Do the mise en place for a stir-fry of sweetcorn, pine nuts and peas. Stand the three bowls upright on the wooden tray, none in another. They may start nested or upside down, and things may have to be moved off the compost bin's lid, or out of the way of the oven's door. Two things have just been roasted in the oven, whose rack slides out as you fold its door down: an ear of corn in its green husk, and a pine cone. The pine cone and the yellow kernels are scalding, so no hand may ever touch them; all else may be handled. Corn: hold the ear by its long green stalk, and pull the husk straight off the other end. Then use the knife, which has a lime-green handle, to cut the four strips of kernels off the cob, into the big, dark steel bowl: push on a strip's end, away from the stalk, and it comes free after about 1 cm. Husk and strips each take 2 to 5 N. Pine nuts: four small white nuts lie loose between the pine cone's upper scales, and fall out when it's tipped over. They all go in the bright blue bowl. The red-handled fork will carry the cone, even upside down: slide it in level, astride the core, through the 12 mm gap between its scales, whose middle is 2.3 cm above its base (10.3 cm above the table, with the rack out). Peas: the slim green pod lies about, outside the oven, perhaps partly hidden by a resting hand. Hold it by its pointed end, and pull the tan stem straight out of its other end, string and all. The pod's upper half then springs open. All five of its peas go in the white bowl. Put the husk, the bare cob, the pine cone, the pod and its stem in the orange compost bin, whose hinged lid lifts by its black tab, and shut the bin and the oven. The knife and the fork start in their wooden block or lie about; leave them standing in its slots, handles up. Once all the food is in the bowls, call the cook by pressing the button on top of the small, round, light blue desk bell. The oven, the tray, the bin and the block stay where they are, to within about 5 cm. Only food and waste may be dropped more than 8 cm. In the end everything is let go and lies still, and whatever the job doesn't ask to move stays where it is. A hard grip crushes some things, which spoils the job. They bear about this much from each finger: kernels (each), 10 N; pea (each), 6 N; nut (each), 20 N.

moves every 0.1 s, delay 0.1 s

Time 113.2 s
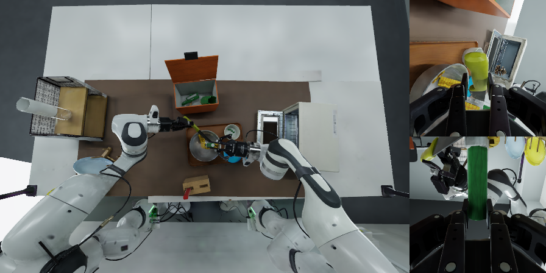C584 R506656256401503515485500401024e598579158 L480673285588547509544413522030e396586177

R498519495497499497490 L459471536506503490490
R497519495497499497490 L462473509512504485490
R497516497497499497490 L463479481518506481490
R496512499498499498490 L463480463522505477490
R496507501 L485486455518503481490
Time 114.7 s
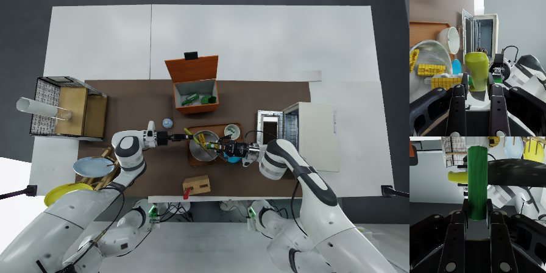C584 R506660255401505514486498401023e597579159 L485666265597522507522403499030e396582166

L502497507503496498490
L502497507503496498490
L502497507503496498490
L502498505503497498490
L501499503
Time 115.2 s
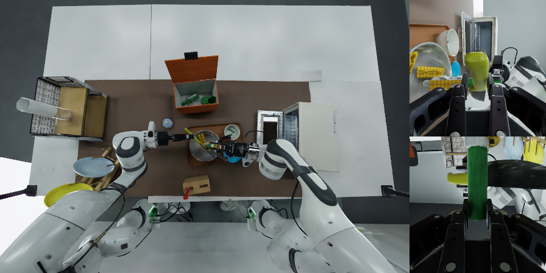C584 R506660255401505514486498401023e597579159 L485666266597521509522402498030e397582166

L500499501
hold
hold
hold
hold
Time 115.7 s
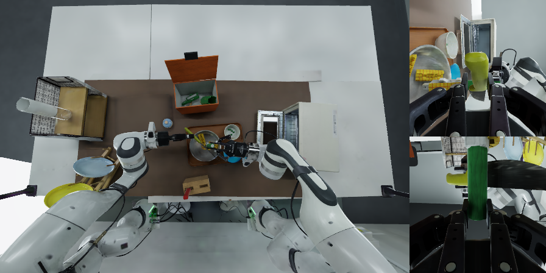C584 R506660255401505514486498401023e597579159 L485666266597520511521402497030e397582166

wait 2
L499506500
L498513500
L496519501
L496523502
L496525504
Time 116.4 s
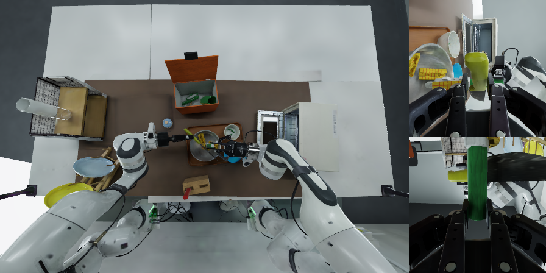C584 R506660255401505514486498401023e597579159 L485668265597521511521402496030e396582166

L497527506
L497527507
L498527508
L499521508
L500514508
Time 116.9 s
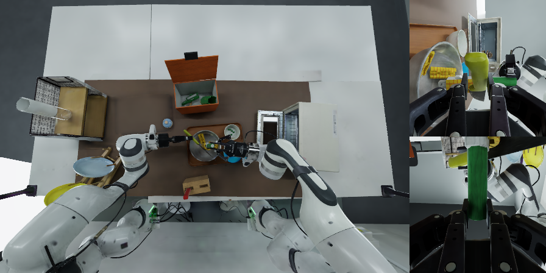C584 R506660255401505514486498401023e597579159 L483676265597521511522402496030e395583170

L500509508
L501505508
L501504508
L501504508
L489499515
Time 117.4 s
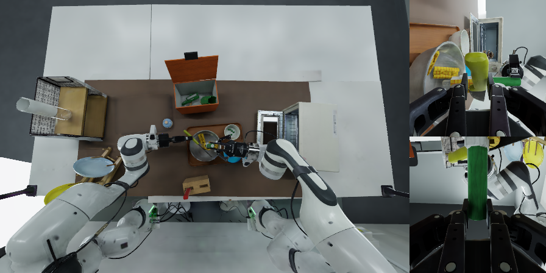C584 R506660255401505514486498401023e597579159 L482677265597521511521402497030e395584172

L478493522
L463485529
L453478531499503500490
L446473533498504500490
L445469533497504500490
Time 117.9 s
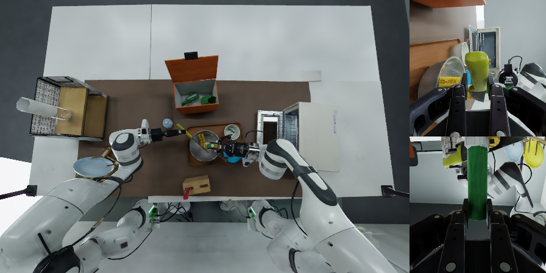C584 R506660255401505514486498401023e597579159 L471674275597520515521402495030e392584174

L455473527496504500490
L465479520496504501490
R503483498 L481489509496505501490
R506466498 L492496501496505501490
R511445505501503500490 L499500496496505501490
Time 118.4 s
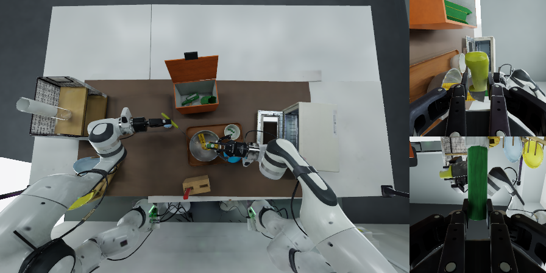C584 R506660255401505513486497401023e598579158 L456664286597519515520402494030e388585175

R517429512501506500490 L500502494496505501490
R522434533501513500490 L500501493496505501490
R526446551501519501490 L500501493496504501490
R526464567501524501490 L499500495497503501490
R524476578500527501490 L498500497498502501490
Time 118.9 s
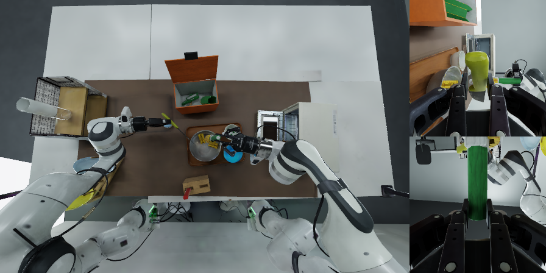C584 R512639266404506526474499403023e604578150 L456664285597519512520402496030e387586176

R521482583499528502490 L498500498
R518486585500527501490
R514490575500523501490
R511494564501519500490
R506498543502513500490
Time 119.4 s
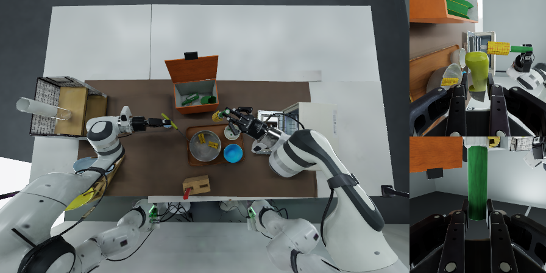C584 R521631293416506554446497416023e601578154 L456664284597520511521402497030e387586176

R504501526502508500490
R502502514502505500490
R503501508502504501490
R503500506502504501490
R502500506502503501490
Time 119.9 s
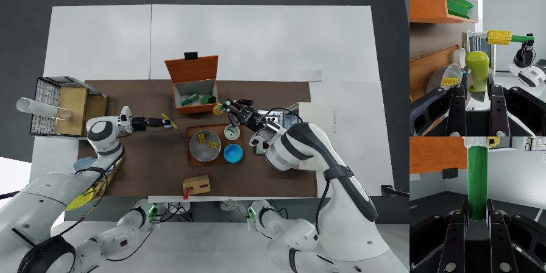C584 R521631300420507559440497420023e597579159 L456664284597520510521402497030e387586176

R501501504502503500490
R501501503
R500501502
hold
hold
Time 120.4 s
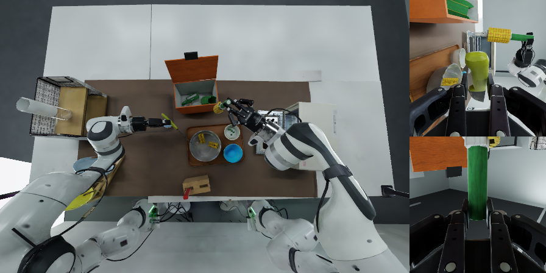C584 R522631301421505562438498421023e597579159 L456664284597520510521402497030e387586176

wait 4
R495504482500494500490
R489508464500488500490
R482515436500479501490
R478520413499472500490
R479521397498469501490
R480519388497468501490
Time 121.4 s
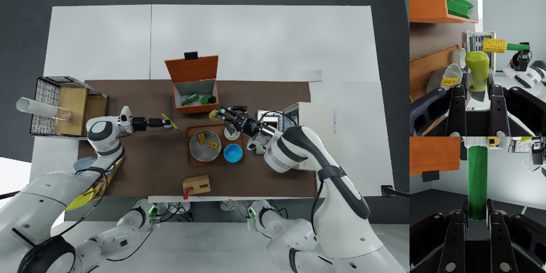C584 R515636290412505547452500412023e598579157 L456664284597520510521402497030e387586176

R482522395496471501490
R484527405496474501490
R488538430496481501490
R491548451497486500490
R494552468498491500490
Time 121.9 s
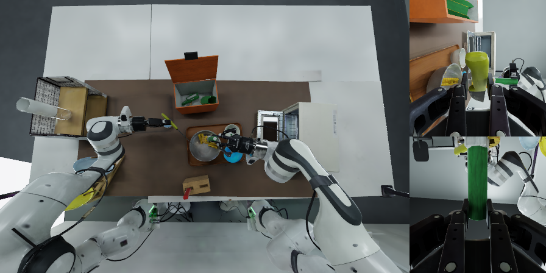C584 R507645262402504521479499402023e601578153 L456664284597520510521402497030e387586176

R495554479498493499490
R497539486498495500490 L516497489
R498522490498497501490 L532494478
R500507492499498502490 L548493468
R500498492 L556493463
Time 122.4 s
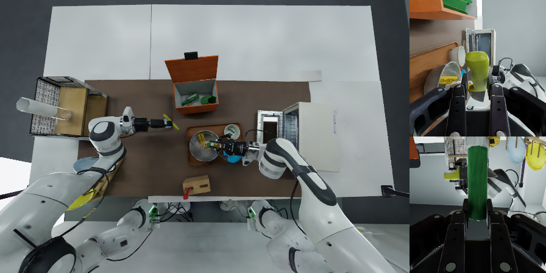C584 R506661257401507515484498401023e597579159 L460664282598520508520402497030e388585176

R500495492499498502490 L556500464501497501490
R500495492499498502490 L552506467501496502490
R501496492 L545509472501496502490
R502497493 L540511477501495501490
R502499494 L525508486501496501490
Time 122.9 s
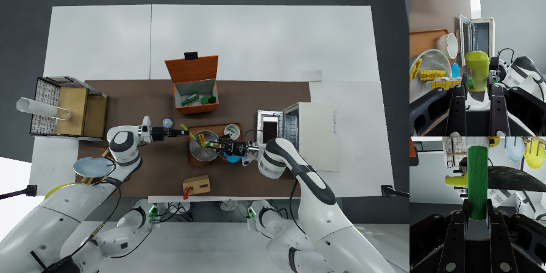C584 R505660256401505514485498401023e596579160 L481664269598520507520402497030e395583169

R503500495 L512505493501496501490
R503500495 L502501499501496501490
R503499496 L499499502501495500490
R502499497 L499499502501496500490
R501499498 L499499501501496500490
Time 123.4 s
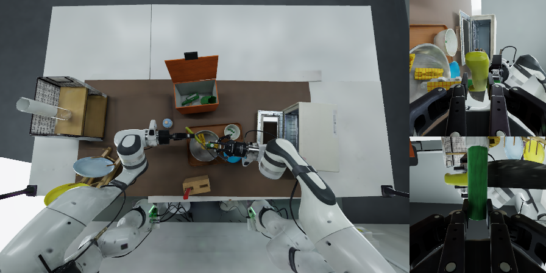C584 R506660255401504514486498401023e597579159 L486666267598520508520402497030e396582168

L499500499501497501490
hold
L501500498
L502499498
L501500500
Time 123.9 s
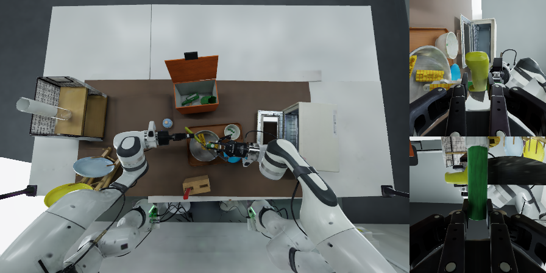C584 R506660255401504514486497401023e597579159 L486666267597521511521402497030e397582167

hold
hold
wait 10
L500503502
L499506502
L499508502
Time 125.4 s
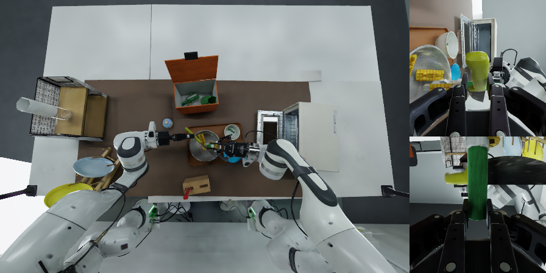C584 R506660255401505514486497401023e597579159 L486666266597521511521402497030e397582167

L498509503
L498510503
L498510503
L498510503
L498511503
